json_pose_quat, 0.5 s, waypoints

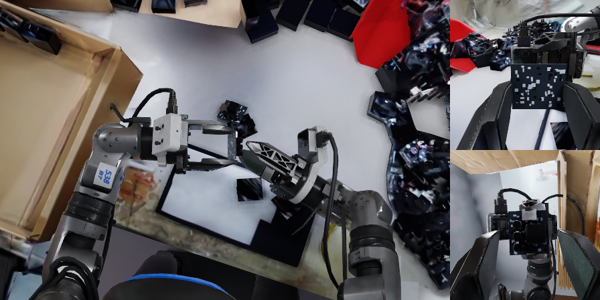R 270 -41 128, 40 89 22, -5 27 -96, 49. L 272 -13 132, 7 -100 -6, -100 -7 1, 40. Camera 129 -21 888, 18 2 -98, 10 -99 0
{"right": {"position": [0.270, -0.041, 0.128], "rotation": [0.775, -0.597, 0.179, -0.105], "gripper": 0.049}, "left": {"position": [0.272, -0.013, 0.132], "rotation": [0.468, 0.536, -0.493, 0.500], "gripper": 0.040}}

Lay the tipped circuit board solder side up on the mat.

{"right": {"position": [0.288, -0.056, 0.108], "rotation": [0.653, -0.737, -0.019, -0.174]}, "left": {"position": [0.239, 0.027, 0.101], "rotation": [0.322, 0.619, -0.634, 0.333], "gripper": 0.033}}
